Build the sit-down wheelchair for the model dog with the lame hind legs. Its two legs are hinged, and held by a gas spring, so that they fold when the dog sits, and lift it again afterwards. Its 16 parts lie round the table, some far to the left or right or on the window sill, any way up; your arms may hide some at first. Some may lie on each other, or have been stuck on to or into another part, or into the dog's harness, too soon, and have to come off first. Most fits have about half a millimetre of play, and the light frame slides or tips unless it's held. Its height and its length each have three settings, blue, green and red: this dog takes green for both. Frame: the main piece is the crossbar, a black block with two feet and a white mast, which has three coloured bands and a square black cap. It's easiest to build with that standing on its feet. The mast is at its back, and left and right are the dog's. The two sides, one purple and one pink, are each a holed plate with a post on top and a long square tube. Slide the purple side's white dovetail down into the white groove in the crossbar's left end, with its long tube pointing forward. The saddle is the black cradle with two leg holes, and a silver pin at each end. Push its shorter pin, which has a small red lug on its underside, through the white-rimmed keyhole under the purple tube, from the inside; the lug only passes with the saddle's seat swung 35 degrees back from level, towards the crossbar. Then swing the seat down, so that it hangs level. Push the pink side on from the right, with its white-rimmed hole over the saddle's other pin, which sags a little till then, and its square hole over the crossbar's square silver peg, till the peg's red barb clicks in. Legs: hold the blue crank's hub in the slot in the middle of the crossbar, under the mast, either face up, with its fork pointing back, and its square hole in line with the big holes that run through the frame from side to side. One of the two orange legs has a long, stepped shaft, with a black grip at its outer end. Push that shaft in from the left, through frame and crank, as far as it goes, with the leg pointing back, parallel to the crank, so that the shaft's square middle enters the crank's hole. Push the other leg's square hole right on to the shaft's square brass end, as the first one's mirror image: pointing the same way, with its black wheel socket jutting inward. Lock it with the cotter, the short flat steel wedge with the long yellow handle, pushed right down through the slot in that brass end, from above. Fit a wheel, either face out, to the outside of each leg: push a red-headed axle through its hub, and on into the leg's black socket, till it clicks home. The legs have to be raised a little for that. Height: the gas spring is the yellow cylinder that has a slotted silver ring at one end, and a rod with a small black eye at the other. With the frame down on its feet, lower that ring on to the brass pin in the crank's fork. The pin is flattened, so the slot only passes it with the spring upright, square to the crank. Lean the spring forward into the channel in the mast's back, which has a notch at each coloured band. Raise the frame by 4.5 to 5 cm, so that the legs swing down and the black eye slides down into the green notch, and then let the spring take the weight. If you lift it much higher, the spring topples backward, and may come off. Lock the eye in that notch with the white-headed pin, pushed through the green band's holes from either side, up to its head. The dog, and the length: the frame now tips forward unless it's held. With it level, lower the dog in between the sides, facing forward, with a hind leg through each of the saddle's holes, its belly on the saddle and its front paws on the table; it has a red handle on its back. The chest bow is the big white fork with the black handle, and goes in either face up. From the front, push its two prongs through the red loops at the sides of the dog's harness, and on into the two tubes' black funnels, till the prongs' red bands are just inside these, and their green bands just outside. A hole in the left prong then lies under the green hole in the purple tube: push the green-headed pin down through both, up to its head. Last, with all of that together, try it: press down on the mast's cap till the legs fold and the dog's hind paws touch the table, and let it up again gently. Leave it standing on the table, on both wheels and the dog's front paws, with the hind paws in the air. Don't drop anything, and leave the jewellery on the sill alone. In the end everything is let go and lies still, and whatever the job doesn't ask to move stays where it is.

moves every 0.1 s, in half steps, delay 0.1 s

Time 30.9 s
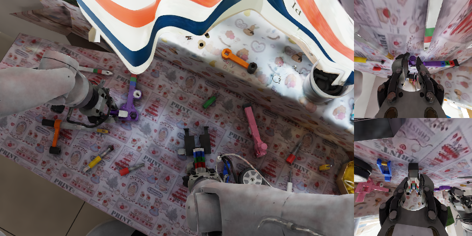C576 R517752272496592539400500490028e566629237 L459754311535594492527498596016e389645276

L496502500
L496502500
L497502499
L497502499
R500472500498502501490 L498476501501502502490
R501444502 L500450500
R504438514493514505490 L512450502508510508490
R508450520488524507490 L516466498511520515490
R508456525485530511490 L524478490511526517490
R508458529483532511490 L527484491512526519490
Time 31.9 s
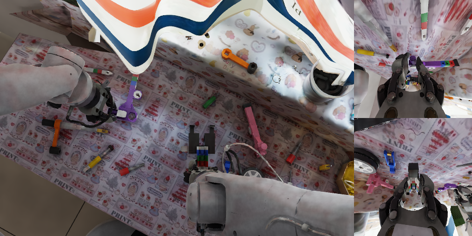C576 R518741272496596529400494506028e569621236 L460746310523597495538496592016e389642277

R510460530483532511490e502468495 L525488487512526519490
R510460530485532511490e496466495 L523488488514528518490
R510458530486530508490 L520490490518528517490
R510460528484530509490 L520490490519528514490
R510460528482532509490 L515490489520528511490
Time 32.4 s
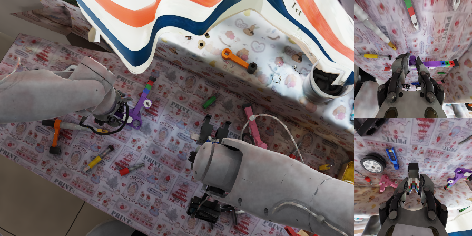C576 R519733276494599514406489533028e570616234 L463744308507600504558492581016e393643280

R510460528482532509490e490476498 L514490492521528509490
R507460527485532511490e485472500 L510492494522528506490e505490507
R511462528486530508490 L510492492521528504490e502488506
R511466526484530509490 L506490493522528506490
R506468526485532511490 L505490496524528505490
